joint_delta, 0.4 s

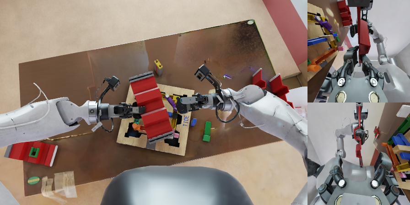R joints 1 -47 -31 -74 92 -42 64, 409 -61 254, -12 99 4, 10 5 -99, 101. L joints -18 -45 56 -98 -75 -51 -22, 382 63 255, 12 -99 -10, -13 -12 98, 3. Camera 190 16 1005, 28 1 -96, 4 -100 0

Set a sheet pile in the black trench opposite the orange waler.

R490493518488475512474501 L557536433505509517471497
